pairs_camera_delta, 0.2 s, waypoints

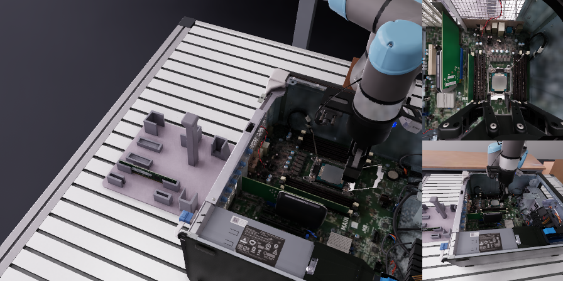R 276 55 931, 0 64 77, 41 -70 58, 37. Camera 828, 0 -64 -77

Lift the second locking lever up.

position x=-24 y=+5 z=+2 rotation rx=-0.4 ry=+0.5 rz=+0.1 grip=-17
